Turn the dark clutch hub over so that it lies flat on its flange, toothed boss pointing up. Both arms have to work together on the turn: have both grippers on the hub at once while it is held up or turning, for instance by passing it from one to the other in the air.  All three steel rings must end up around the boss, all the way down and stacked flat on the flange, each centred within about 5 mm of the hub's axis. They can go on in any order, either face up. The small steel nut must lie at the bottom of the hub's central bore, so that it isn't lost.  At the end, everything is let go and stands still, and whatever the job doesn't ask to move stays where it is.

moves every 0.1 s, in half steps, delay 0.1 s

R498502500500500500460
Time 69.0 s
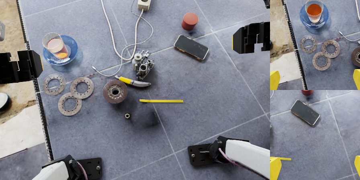C572 R576602315496589546600499510094 L423601297495588548599499512094

R494502500500500500460
R482510497498498500473
R470518492494498500493
R448528489492496500500
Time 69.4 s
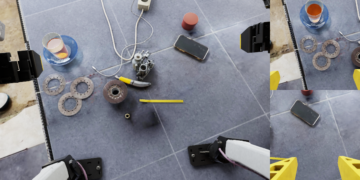C572 R573604315496590544599499512049 L423601297495588548599499512094

R435530485492496498500
R429534482492498498500
R427532480494500498500
R431530482494502498500
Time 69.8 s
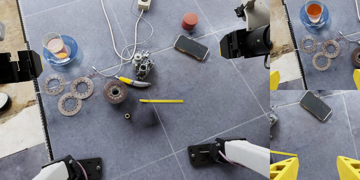C572 R561610313494592538598498518049 L423601297495588548599499512094

R431530482494502498500
R431530484494504498500
R431536486492504498500
R429542488490504495500
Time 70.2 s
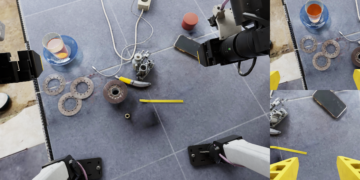C572 R548614310494594535597498523049 L423601297495588548599499512094

R429546488488502495500
R429548488488502495500
R431546488488502495500
R429544486488502495500
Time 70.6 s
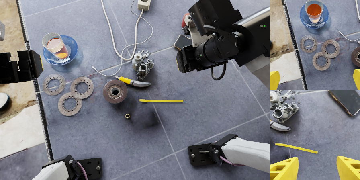C572 R536621309494596529596498527049 L423601297495588548599499512094

R429544486488502495500
R427542486490500495500
R427540488490500495500
R425536488492500498500
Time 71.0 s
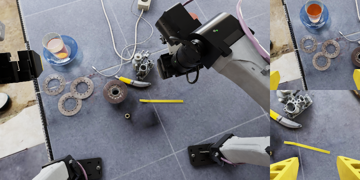C572 R523629306496598521595497530049 L423601297495588548599499512094

R422532490492500498500
R422530490492500498500
R420530490492498498500
R421534486490498497500
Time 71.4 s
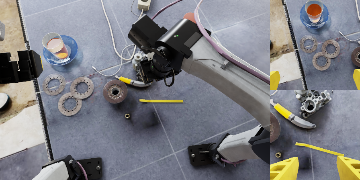C572 R510636305497598518594497533049 L423601297495588548599499512094

R421536482488498497500
R421536482488496497500
R421536480486496499500
R421536478486496497500
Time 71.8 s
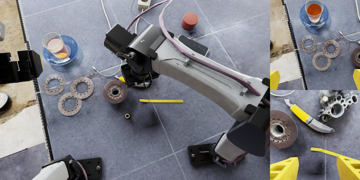C572 R497642304498599513593497537049 L423601297495588548599499512094

R421538476486496497500
R423540474484496495500
R427542470482494493500
R433540470482496491500
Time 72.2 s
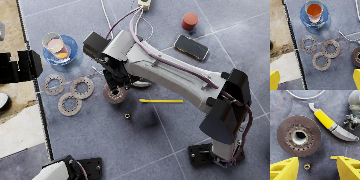C572 R480649303496600508591500541049 L423601297495588548599499512094

R446538469482496491500
R468528470484498491500
R482526471487498489500
R487526473489498489500
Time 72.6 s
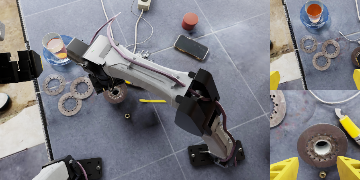C572 R473654301497600504590501543049 L423601297495588548599499512094

R487526475489498489500
R493530476489498489500
R501528478491500489500
R507526480490500491500
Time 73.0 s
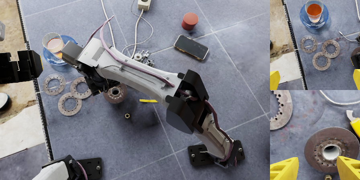C572 R469657301498600502590501544049 L423601297495588548599499512094

R507524480492500492500
R509530482492500492500
R509532482492500492500
R509532482492500492500
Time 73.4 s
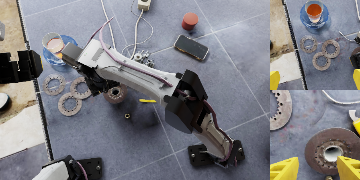C572 R469659300498600502590501544049 L423601297495588548599499512094

R507528482494500492500
R507524484494500492500
R509522484494500492500
R509520484494500492500
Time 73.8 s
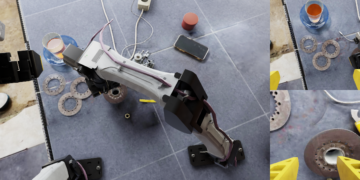C572 R469660300497600502590502544049 L423601297495588548599499512094

R511520483494500492500
R511520483494500492500
R511518483494500492500
R509514484494500492500
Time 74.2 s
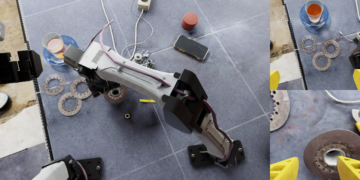C572 R469661300498600501590501544049 L423601297495588548599499512094

R509512484494500492500
R509512484494500492500
R509512484494500492500
R509512484494500492500
R509512484494500492500
R509512484494500494500
R507506488496500494500
R506502492
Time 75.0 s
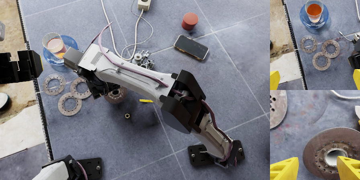C572 R470662299500600500590500544049 L423601297495588548599499512094

R506500496
R504500498
R504500498
hold
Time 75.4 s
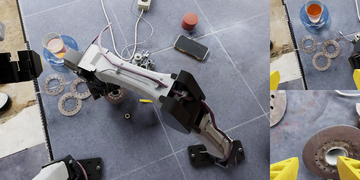C572 R470662298501600499590499544049 L423601297495588548599499512094

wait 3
R502498496
R500498496
R498502492
R499504488
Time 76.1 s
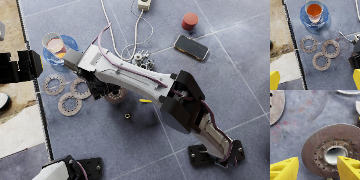C572 R470662298502600499590499544049 L423601297495588548599499512094

R499510488
R501516488
R498512494
R496510500
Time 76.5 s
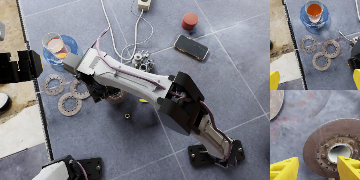C572 R471665296504600498590498544049 L423601297495588548599499512094

R494510504
R496514504
R498516502
R498516502
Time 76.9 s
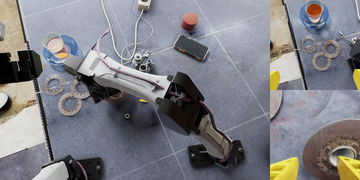C572 R470666296503600498590498544049 L423601297495588548599499512094

R498512502
R496506504
R496502504
R496500502
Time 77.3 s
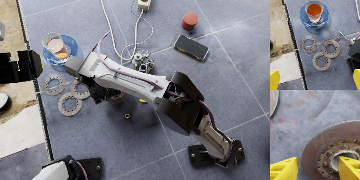C572 R470668296503600499590498544049 L423601297495588548599499512094

hold
hold
R498500502500500504460
R498500502500500504460
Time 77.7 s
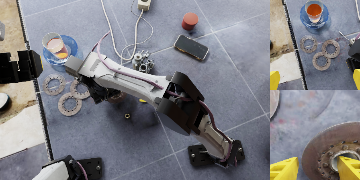C572 R470668296503600499590498544037 L423601297495588548599499512094

R500500500500500504464
R500500500500500502464
R500500500500500502464
hold
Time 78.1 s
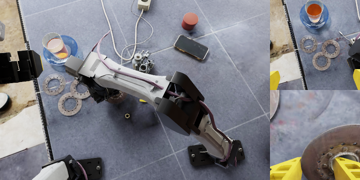C572 R470668296503600499590498544037 L423601297495588548599499512094

hold
L502502502502500498500
L504502502
R500494500 L516508507509500490500
R500486500 L526514509515498483500
R502472500500500506490 L539518514523498473500
R502456498500500508490 L551514521532498466500
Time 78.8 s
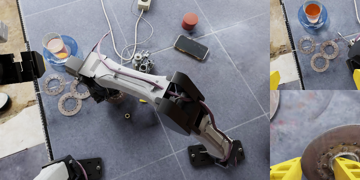C572 R470668296503600499590498544037 L425605298499586550599494513094

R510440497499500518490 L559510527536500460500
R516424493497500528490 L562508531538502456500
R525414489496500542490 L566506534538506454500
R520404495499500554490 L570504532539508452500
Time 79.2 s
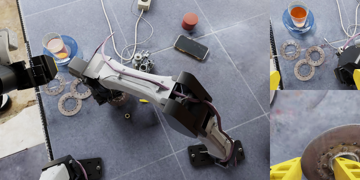C572 R475666292498600494590505543037 L432610300513578561596474512094

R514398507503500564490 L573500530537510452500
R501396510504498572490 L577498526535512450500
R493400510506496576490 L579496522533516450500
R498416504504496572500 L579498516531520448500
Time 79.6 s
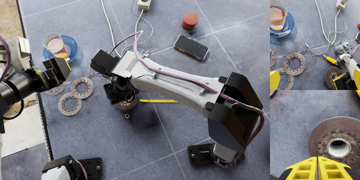C572 R483654290468595493586532540000 L443615302534563570586449504094

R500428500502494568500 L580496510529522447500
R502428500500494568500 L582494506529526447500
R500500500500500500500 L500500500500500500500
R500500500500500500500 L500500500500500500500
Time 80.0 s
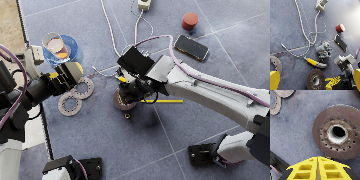C572 R488651289452587491580548536000 L451620302548551571575435496094

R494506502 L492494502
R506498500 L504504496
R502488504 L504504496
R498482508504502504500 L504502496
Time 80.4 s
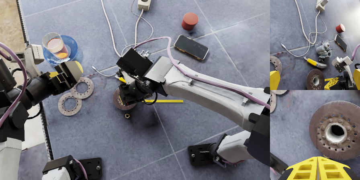C572 R487654288456589489581545537000 L449619303546553571577436498094

R498482508504500506500 L502502496
R498482508504500504540 L500502494
R496482508504500502540 L500502492
R492484508506500496533 L497504484
R489488511509500490509 L493506476
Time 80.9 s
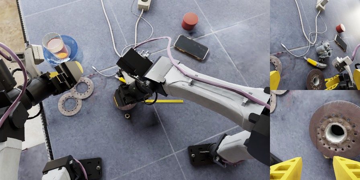C572 R487654288456589489582545537044 L449619303545553572577437498094

R483490517511500481505 L488510461
R479498515511498473500 L491514451500506498500
R487502511509500476500 L498512460500508498500
R493504510509500474500 L504512460500510498500
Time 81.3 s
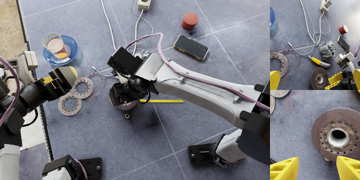C572 R483654289464593492584536540048 L444620298542553573578438501094

R499504510507500472500 L506512462500510496500
R493502514509500472500 L502512462500508496500
R495500510507500480500 L508508470500510496500
R502502508507500476500 L511508473500510496500
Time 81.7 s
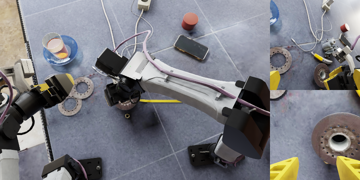C572 R481655290475597494587525542048 L443621295542554573578438501094

R499502510509500472500 L511508475500510496500
R493502512509500472500 L507506474502508496500
R493504510510500470500 L511504479502508496500
R500504508510500468500 L513502483502508496500
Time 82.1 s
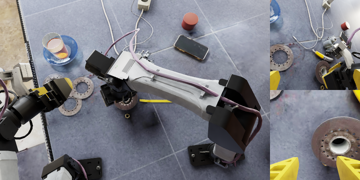C572 R479656290487599497589513543048 L442622292543554573579438500094

R504500508507500476500 L515502487502508494500
R510500507507500480500 L515502489500508494500
R514498505505502482500 L515502491500506494500
R508496506505502486500 L515500491500506494500
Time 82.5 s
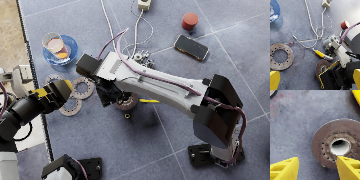C572 R479657291495600499590505544048 L442622292543554572578438499094

R504496506505500490500 L513500491502506496500
R506498504502500492500 L513500491502506494500
R506496504502500494500 L512500493502506494500
R502496506 L512500493500506494500
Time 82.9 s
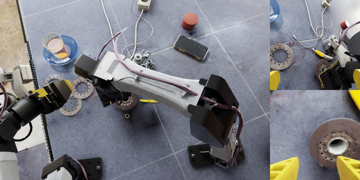C572 R479657290497600499590503543048 L442622292543554572578438499094

R502496506 L512500493500506496500
R502496506 L512500493500506496500
R502496506 L512500493500506496500
R502496506 L512500493502506496500
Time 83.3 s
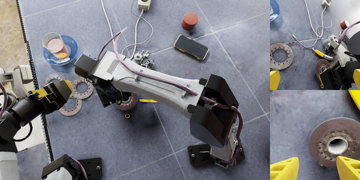C572 R479657290497600499590503543048 L442622291544554572578438499094

R502496506 L512500493502506496500
R502496506 L512500493502506496500
R502496506 L512500493502506496500
R502498506 L512500493500506496500
L510500495500504496500
L508500494
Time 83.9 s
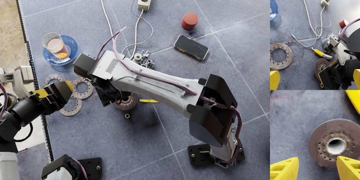C572 R479656291498600500590502543048 L443623291545553572578437498094

L506500496
L506500496
L506500496
L506500496
L506500496
L506500496
L504500496
L504500498
hold
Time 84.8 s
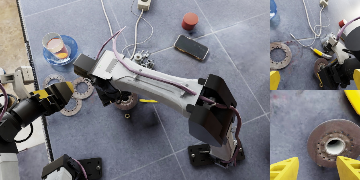C572 R479656291499600500590501543048 L443622291546553572578437497094

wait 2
R500512496
R505538490498500496500
R505550488496500494500
R505546488
R500530494
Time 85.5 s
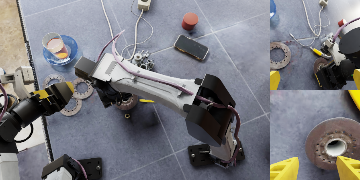C572 R480661290502600499590499544048 L443622291546553572577437497094

R498512498
R498506498
R498506498
R500506498
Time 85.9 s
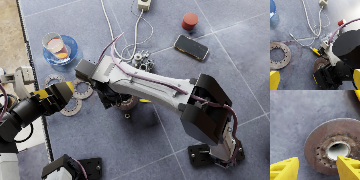C572 R480662290502600499590499544048 L443622291546553572577437497094

R500506498
R500506498
R500506498
R500506498
R500506498
R500506498
R500506496
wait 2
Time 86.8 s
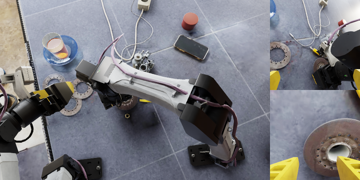C572 R480663290502600499590498543048 L443622291546553572577437497094

R498496500
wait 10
R500500498
R500502498
R500510498
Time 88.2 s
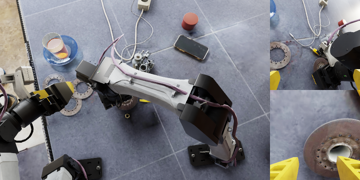C572 R481664290502600499590498543048 L443622291546553572577437497094

R498512500
R496510500
R496510502
R496512502
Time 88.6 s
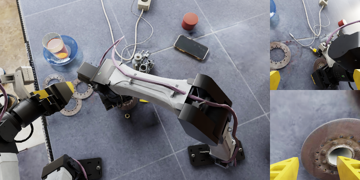C572 R481665290502600499590499543048 L443622291546553572577437497094

R498516500
R496514500
R496514500
R496510502
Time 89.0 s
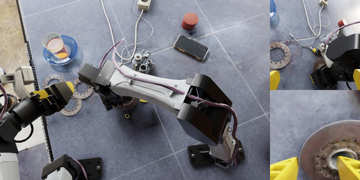C572 R481667290502600499590499543048 L443622291546553572577437497094

R498510500
R498508500
R498506500
R498506498
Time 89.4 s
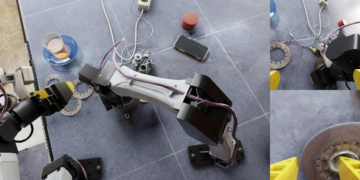C572 R480667290501600499590499543048 L443622291546553572577437497094

R500506498
R500506498
R500506500
R498506500
R498506500
R498506500
R498506500
R498506500
R498506500
R498504500
R500504500
R500504500
R498504500
R498504500
R498504500
R500504500
R500504500
R498504500
R500504500
R498504500
R498504500
R498504500
R498504500500500500460
R498504500500500500460
R500504498500500500463
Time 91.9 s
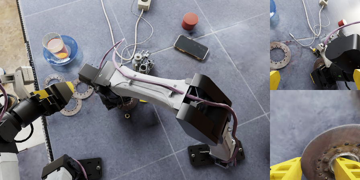C572 R480668290501600499590499543038 L443622291546553572577437497094

R500504498500500500463
R500504498500500500463
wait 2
R500502498
hold
R500496498
R500490498
R502474498500500502490
R502458498500500506490
R508442496497500516490
R512426495497500526490
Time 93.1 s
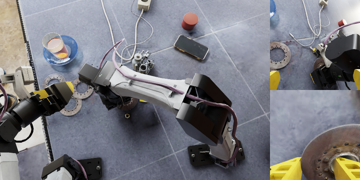C572 R480668290501600499590500543038 L443622291546553572577437497094

R520414495496500540490
R518404497497498552490
R514402509501498562490 L506500502502502496500
R503404512502498568490 L512502503504504492500
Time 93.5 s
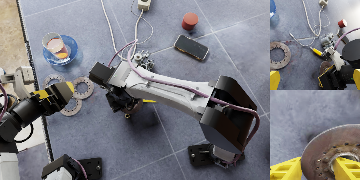C572 R487662286486599493590515541038 L443622291546553571577436497094

R497408510502496570490 L524504507509506486500
R492410506502496572490 L535502512513510481500
R492408506504494574490 L547496515517514477500
R488402507504494576490 L551490519521516473500
